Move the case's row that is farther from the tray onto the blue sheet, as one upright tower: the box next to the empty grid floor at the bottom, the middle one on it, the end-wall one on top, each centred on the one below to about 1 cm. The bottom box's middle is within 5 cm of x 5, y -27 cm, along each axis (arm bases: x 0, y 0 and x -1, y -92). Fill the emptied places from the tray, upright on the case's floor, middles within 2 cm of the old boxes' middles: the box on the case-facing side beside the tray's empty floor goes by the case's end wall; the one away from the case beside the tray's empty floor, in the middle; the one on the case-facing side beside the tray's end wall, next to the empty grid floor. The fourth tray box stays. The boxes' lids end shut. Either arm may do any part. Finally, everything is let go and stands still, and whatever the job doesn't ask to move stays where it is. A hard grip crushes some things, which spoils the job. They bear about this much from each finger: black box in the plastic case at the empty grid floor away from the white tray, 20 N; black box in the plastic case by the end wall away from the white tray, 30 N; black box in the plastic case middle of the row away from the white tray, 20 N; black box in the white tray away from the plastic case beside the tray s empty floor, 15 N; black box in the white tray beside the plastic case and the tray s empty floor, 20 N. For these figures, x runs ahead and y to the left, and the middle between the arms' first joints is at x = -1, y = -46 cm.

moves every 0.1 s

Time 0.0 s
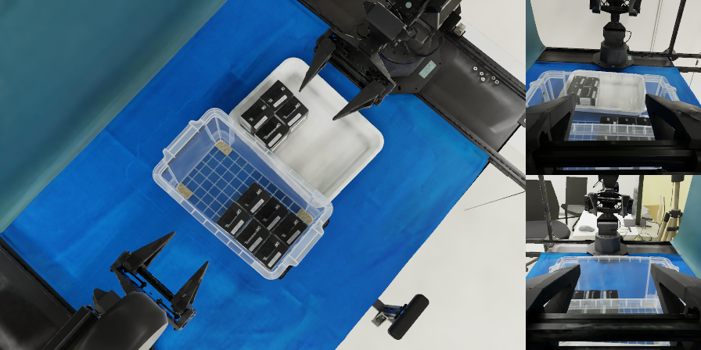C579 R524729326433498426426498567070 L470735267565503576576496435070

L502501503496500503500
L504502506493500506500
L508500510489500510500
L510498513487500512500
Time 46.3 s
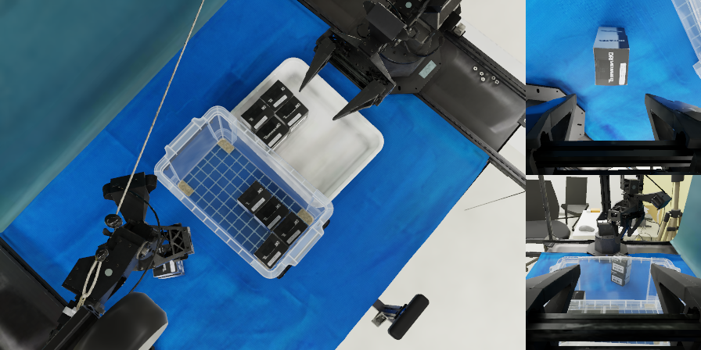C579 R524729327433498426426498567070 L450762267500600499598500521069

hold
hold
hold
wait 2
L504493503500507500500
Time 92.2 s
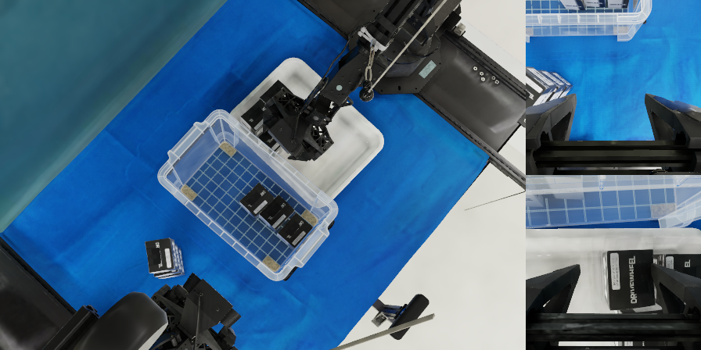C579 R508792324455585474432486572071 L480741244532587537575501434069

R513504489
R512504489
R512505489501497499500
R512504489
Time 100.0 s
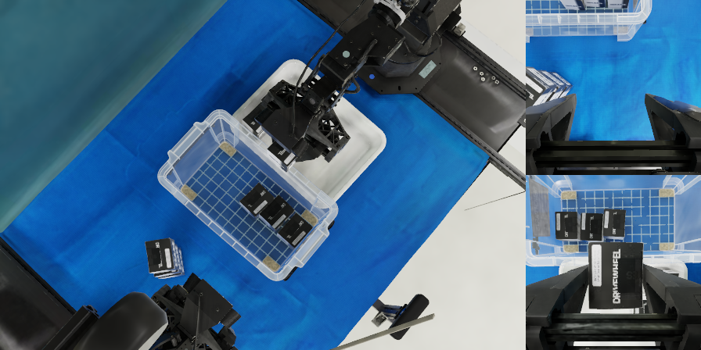C579 R511744309469588463426501567048 L480741244532587537575501434069

R487492471
R487493471499499502500
R484493467
R483494461498498501500
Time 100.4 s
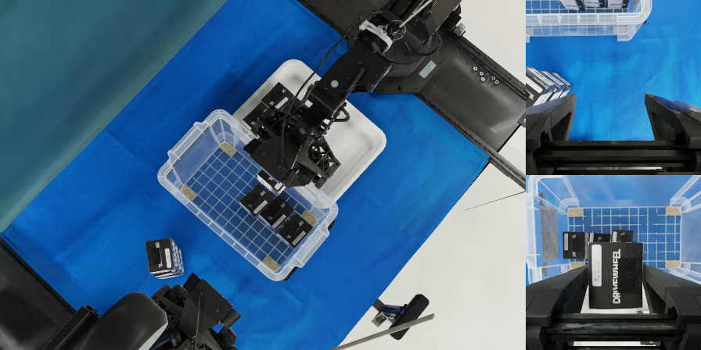C579 R506745296469588464425501566048 L480741244532587537575501434069

R487493472
R487499473
R485505471
R484509465498499502500
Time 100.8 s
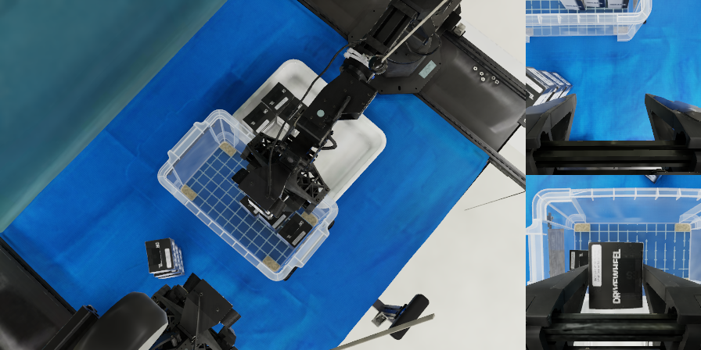C579 R502749286471588464424501565048 L480741244532587537575501434069

R488503476
R490509484
R490517488497501502500
R490527487
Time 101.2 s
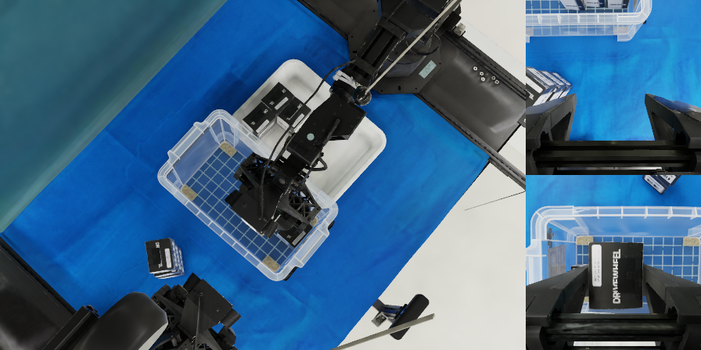C579 R499756280470588463424502564048 L480741244532587537575501434069

R493520492
R494522494
R494524496
R494527496
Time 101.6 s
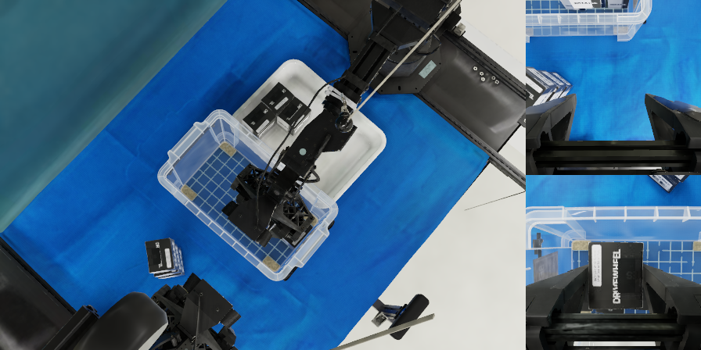C579 R497767278470588463424502565048 L480741244532587537575501434069

R494522496
R496511497
R497507498
R496506499
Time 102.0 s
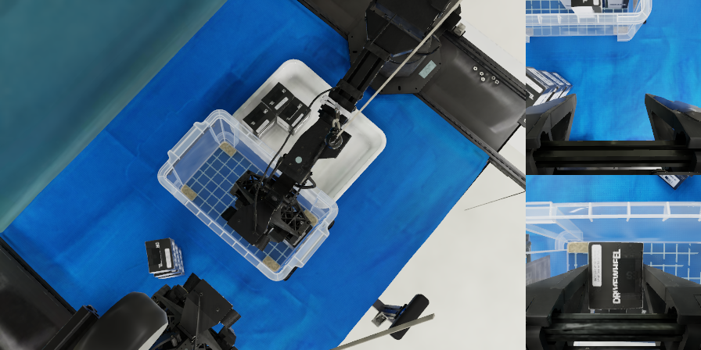C579 R497774277470588463424502565048 L480741244532587537575501434069

R497507498
R496505499
R497504499
R497503500
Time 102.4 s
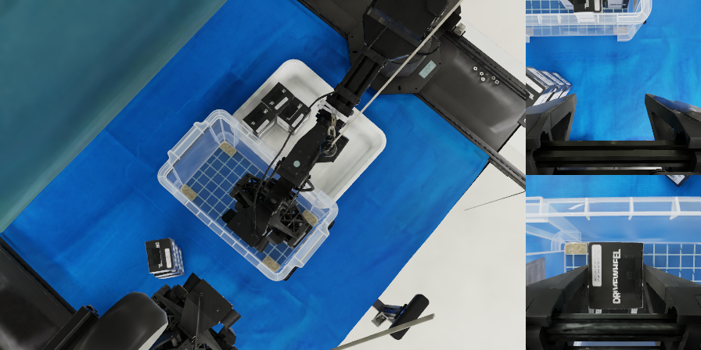C579 R496778277470588463424502565048 L480741244532587537575501434069

R497502499
R497502499
R497500499
R497497500
